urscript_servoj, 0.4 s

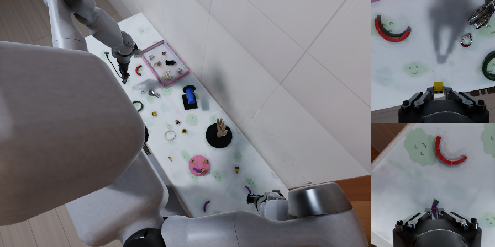R joints -131 -67 21 100 -71 -14 9, 398 -310 59, 17 20 -97, -75 67 0, 9. L joints -64 -28 165 -87 -94 33 18, 191 604 73, -25 6 -97, -23 -97 0, 18. Camera 107 -174 1105, 21 31 -93, 83 -56 0
servoj([-2.2892, -1.1643, 0.3719, 1.7396, -1.2414, -0.2444, 0.1487]) # right
rq_move(229) # right
servoj([-1.1124, -0.4816, 2.8852, -1.5111, -1.6435, 0.5675, 0.3172]) # left
rq_move(202) # left

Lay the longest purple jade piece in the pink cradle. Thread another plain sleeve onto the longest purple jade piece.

servoj([-2.2614, -1.0790, 0.6185, 1.8437, -1.1451, -0.0911, 0.0903]) # right
rq_move(255) # right
servoj([-1.1141, -0.4816, 2.8865, -1.5132, -1.6435, 0.5675, 0.3165]) # left
rq_move(255) # left
